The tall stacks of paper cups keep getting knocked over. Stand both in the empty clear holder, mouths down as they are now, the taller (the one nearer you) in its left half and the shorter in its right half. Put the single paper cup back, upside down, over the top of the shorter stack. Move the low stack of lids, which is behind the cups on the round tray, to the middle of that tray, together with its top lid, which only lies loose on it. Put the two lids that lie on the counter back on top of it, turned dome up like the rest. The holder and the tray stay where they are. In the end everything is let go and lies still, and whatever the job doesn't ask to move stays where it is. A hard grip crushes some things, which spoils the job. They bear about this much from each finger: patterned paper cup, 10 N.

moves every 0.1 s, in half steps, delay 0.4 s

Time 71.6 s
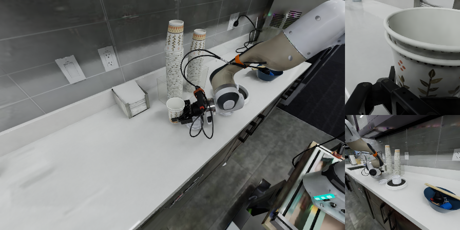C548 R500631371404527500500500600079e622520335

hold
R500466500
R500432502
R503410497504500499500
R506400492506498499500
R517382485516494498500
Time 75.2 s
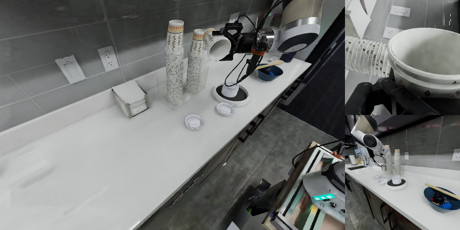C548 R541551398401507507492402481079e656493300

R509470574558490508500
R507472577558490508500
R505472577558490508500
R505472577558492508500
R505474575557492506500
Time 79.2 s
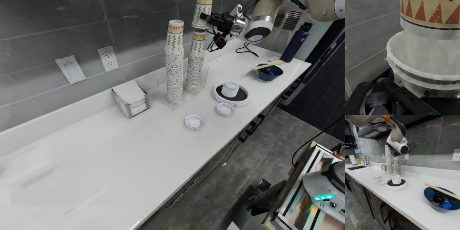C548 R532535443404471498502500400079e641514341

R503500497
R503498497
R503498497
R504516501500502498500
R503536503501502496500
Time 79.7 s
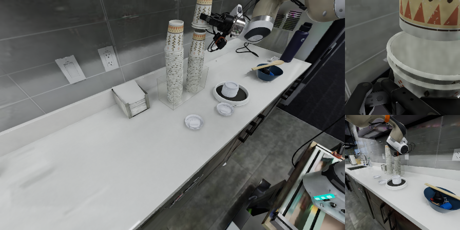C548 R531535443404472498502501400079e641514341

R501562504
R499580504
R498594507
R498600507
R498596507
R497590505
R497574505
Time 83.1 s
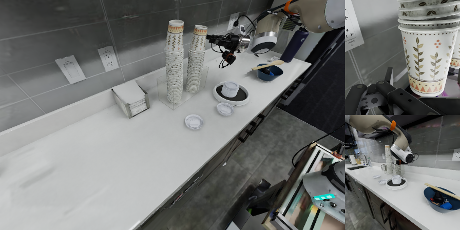C548 R547563447401488497504485401087e645518346

R509510485379494486500
R507508486400496486500
R507506488387496487500
R507506488377496486500
R509506487400496486500
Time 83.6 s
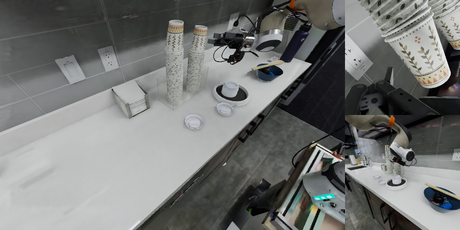C548 R551564446400492497508437423087e646516345

R509506487389496487500
R509506487377496486500
R507506488400496486500
R507506488387496487500
R507506488377496486500
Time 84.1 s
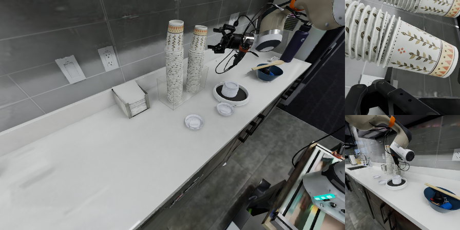C548 R551564446400492497509402481087e647516345

R507506488398496487500
R511516470428500483500
R513526453454504481500
R517538430461508475489
R520546410462508473489
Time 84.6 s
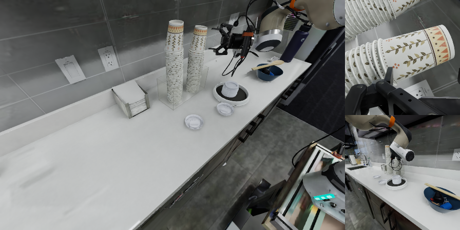C548 R551564446400492497506413548087e647515345

R523542412466508473492
R521546406466508472494
R518552400463510470493
R516548409468510471493
R511552404466510472493
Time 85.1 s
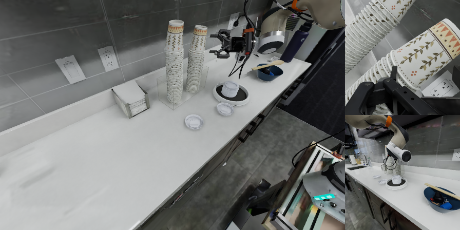C548 R551569440400497499501430572076e648512341

R508556403463510470493
R509552413468508471495
R506556412466508472493
R504558412465508470492
R506554420468508473494
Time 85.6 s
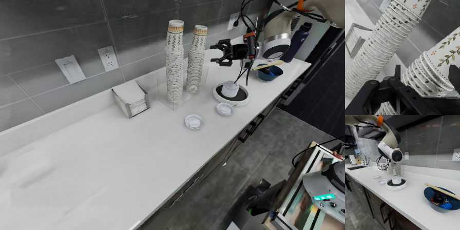C548 R551577427400509502497445583064e649505331

R503556417468508473492
R503558415466510472492
R505554422468510473495
R504554418468510473493
R504556418466510472493
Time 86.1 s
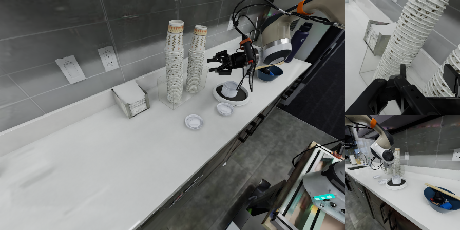C548 R549587415402521502494462592053e648501325

R506550426470508473493
R505556424470508473493
R505560422468510473493
R508558426471510474493
R506564426471508474494
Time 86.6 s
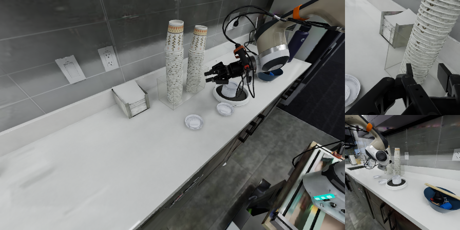C548 R545597402405532501494481598039e647500321

R506568428471508474494
R507572432473508474500
R507578440478508477500
R508578452480508480500
R510572465485506483500
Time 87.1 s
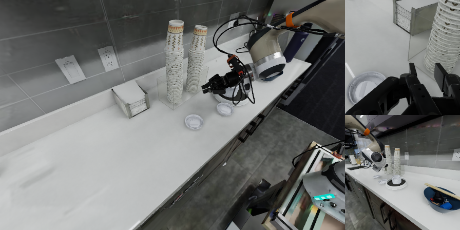C548 R542607390409542497496499600028e645500319

R510564475488508485500
R510552481491508488500
R510536489493508489500
R508530492496508491500
R509526494496508491500
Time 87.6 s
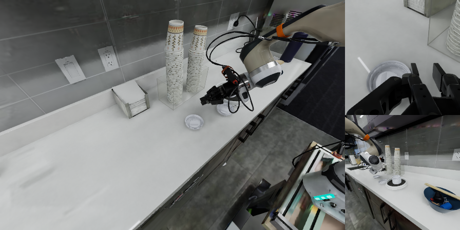C548 R541619381413549492498512599025e642501320

R509526494496506491500
R508528492496506491500
R506530492498506490500
R506530492498506490500
R507524496498506490500
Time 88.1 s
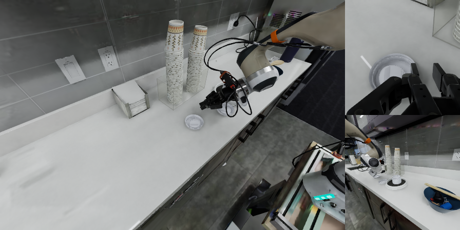C548 R540624378414551491499516599025e640502322

R508518500500506492500
R509514502500506492500
R509510504500506492500
R509510502500506494500
R507510502500506494500
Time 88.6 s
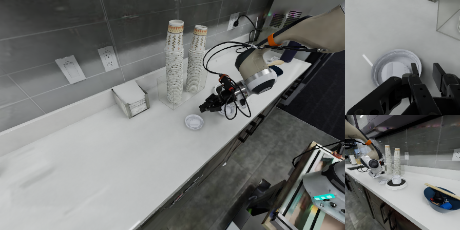C548 R540627377415552490500518598025e639503323

R506508500500504494500
R506506499
R506502499
R504500499
R504498499
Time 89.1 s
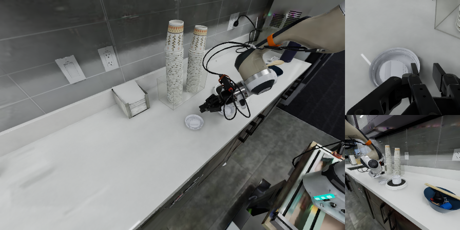C548 R541628377416553492502517598025e639503324

R504498499
R504498499
R504498499
R504498499
R504498499
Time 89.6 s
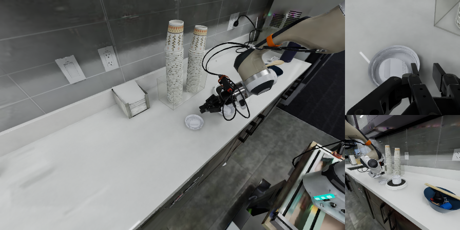C548 R541629377417555493503517598025e638503323

R504498499
hold
R501496498
R500496498
R500496498
R483508496
R468522496
R456532497
R449540503
R449544511
R456542515
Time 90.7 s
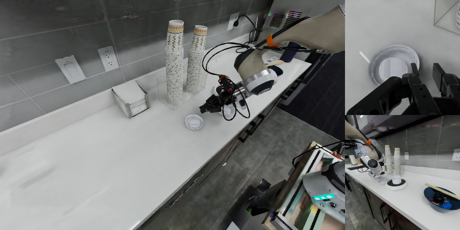C548 R541629377417555493503517598025e638504323

R461540516
R465536517
R467534515
R472528513
R472528513
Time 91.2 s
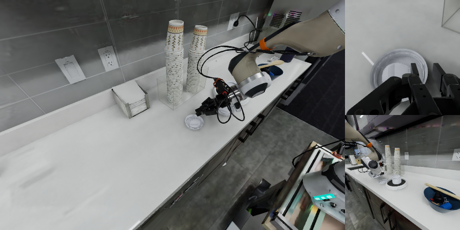C548 R535632375417555491502519598025e635506325

R472528511
R472530511
R474526511
R478524512
R482520511
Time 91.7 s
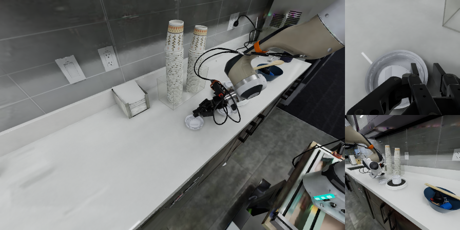C548 R532635375417555491502519598025e632508328

R485518512
R486518510
R486516510
R488516509
R492512508
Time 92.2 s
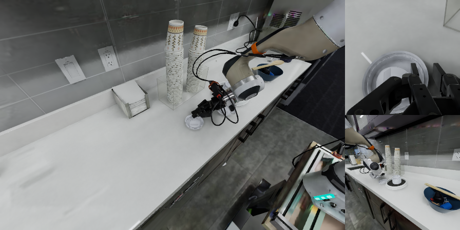C548 R531636375417555491502519598025e631509329

R496506507
R500502506
R503498503
R504498499
R503498497
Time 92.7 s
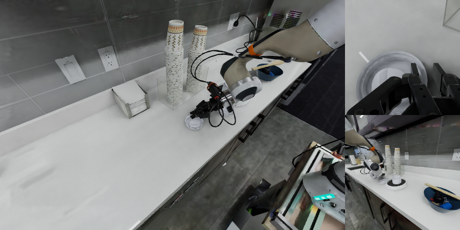C548 R529638376417555492502517598025e630511330

R503498495
R501498496
R503498495
R503498497
R503498497
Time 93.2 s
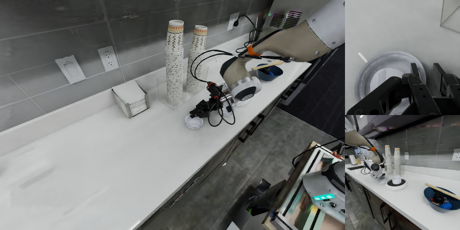C548 R529639377416554493503517598025e630511331

R503498497
R503498497500500500474
R503498497500500500474
R503498497500500500477
R505502497500500500486
R504502499500500500493
R504502499500500500493
R504502499500500500493
R504502499
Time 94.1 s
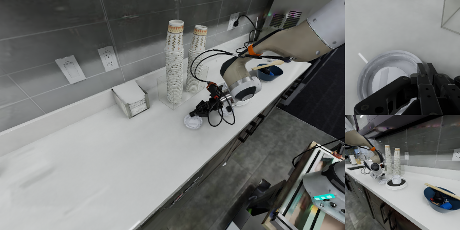C548 R528638377416554493503517598007e630511331

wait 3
R502480500
R504456501
R536434518498504500494
R566416533496508501494
R585414542494512500495
R589416541492512502495
R585422532493510504495
R555440515493506504495
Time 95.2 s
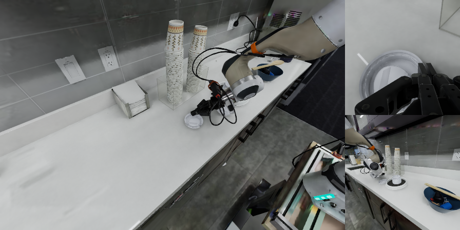C548 R531635378416554494504517599005e632509329

R553446513491504504495
R554448517491506504495
R564444525491506504495
R548450519491504504495
R553450522491506504495
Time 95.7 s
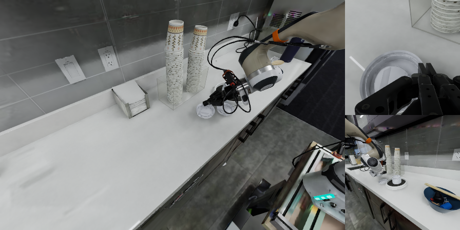C548 R547626386416555502513516598005e641502322

R557450523491506504495
R567450528491508504495
R549456521491504504495
R553458523491506504495
R558462524491506504495
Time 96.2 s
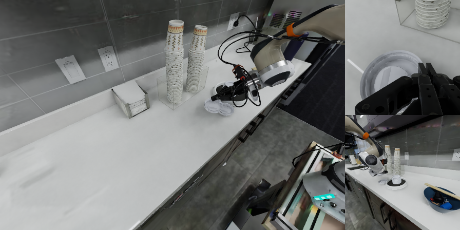C548 R558621392416555505518518597004e646499318

R568462530491506504495
R551466522493504504495
R554468525491504504495
R558470526491506504495
R569472534491506504495
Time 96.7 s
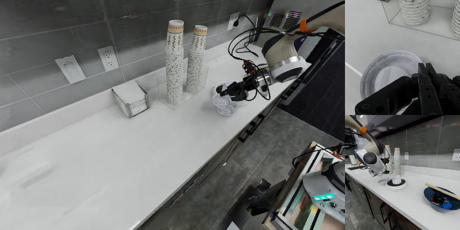C548 R571618398417554509523520595004e651497316

R552474526493504504495
R554474527493504504495
R559476528491504504495
R569476534491506504495
R552476526491504504495
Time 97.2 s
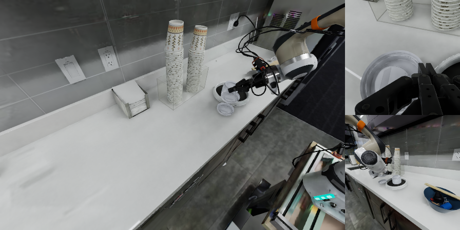C548 R584616404417554513528521594004e654497315

R555476531493504504495
R556478535493504504495
R569478542491506504495
R551478537493504504495
R549480539493504504495
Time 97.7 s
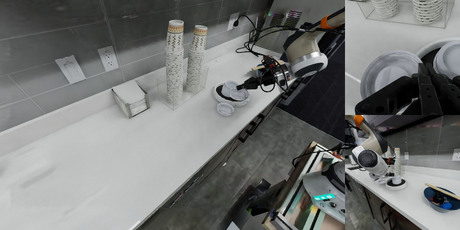C548 R596616409417554516533522592004e657497316

R542484537490502502495
R542486537490502502495
R540488537490502502495
R534490535490502502495
R520492528492500502495
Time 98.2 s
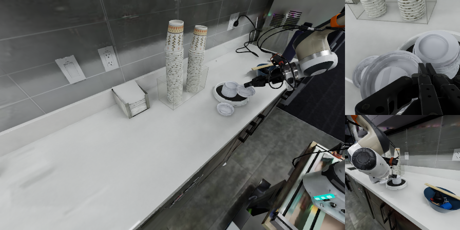C548 R608615414418553520537523590004e660497316

R515492525492498502495
R512492522492498502495
R512492522492498502495
R514492523493498504495
R514492523493498504495
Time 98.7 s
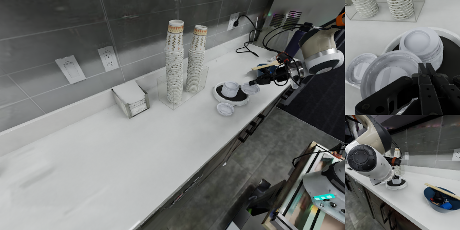C548 R616614418418553523540524588004e661497317

R516492523492498502495
R512492522492498502495
R505492519492496502495
R500492516492496502495
R498492515492496502495
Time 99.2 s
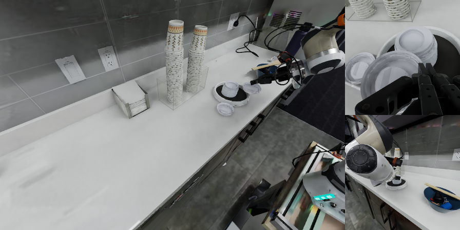C548 R619614419419553524541524588004e661497318

R497492513492496502495
R497490513492496502495
R499492513492498502495
R501496510
R500500506
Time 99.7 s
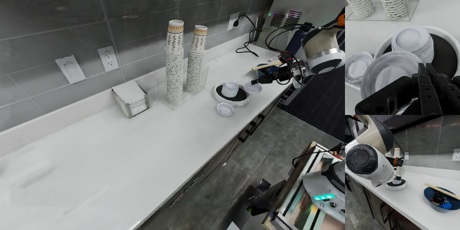C548 R620614420419553524541524588004e662498319

hold
hold
hold
R500498498
R500496498
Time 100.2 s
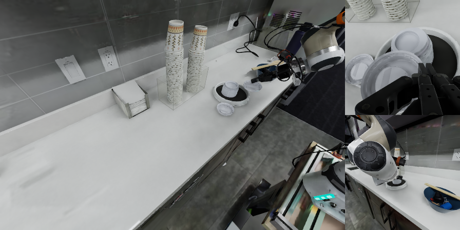C548 R620613422418553521540528587004e662498321

R500496498
R500496498
R500496498
R500496498
R486498510
R473500523
R451502543
R431506561
R438512557
R436520566
R434524575498506499495
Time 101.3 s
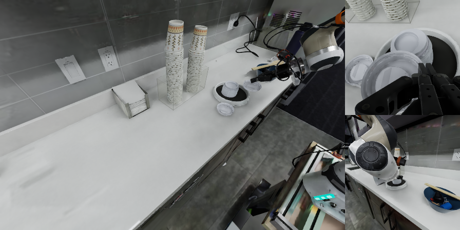C548 R619613423418553520540528587004e661499322

R450522564498506499495
R459530556500506498495
R467536548500508500495
R476542537502508500495
R483542529502508500495
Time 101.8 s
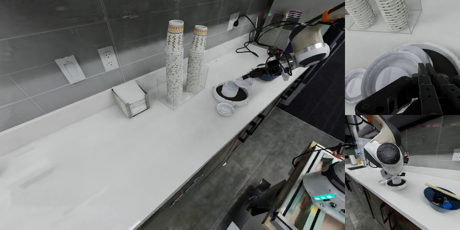C548 R608612430417553518537529588004e658501327

R488534524501506498495
R491526521503506497495
R493518520505506497495
R492514518506506499495
R492512517506506499514
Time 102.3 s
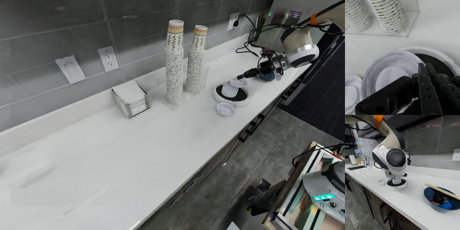C548 R604616435417552517537531587004e656505332

R491512515506506499509
R493512512505504497509
R494510508
R497506505
hold
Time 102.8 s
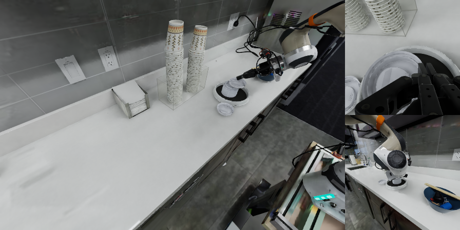C548 R604617436417553518538531587009e656505334

hold
hold
hold
hold
hold
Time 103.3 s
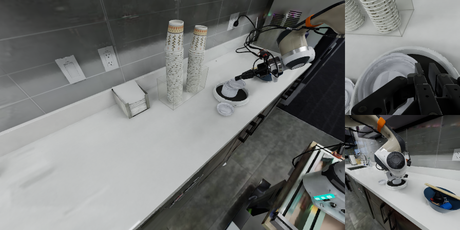C548 R603619437418553520540529587014e655506334

R506480499
R510464498
R532458490503500512506
R557454479505500521506
R581460469510498532512
R595468459515496542508
R573476461511496534506
R561488456511498536506
R545498451512496538507
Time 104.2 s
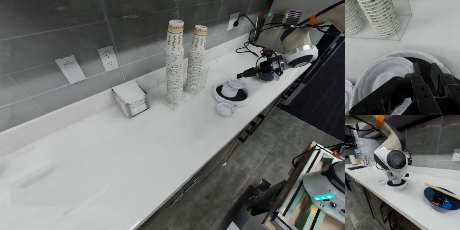C548 R607615439416550522539528588021e657506334

R516512442509496537505
R498524443506498531500
R483524449502498524500
R476518453501498520500
R476508461500498516500
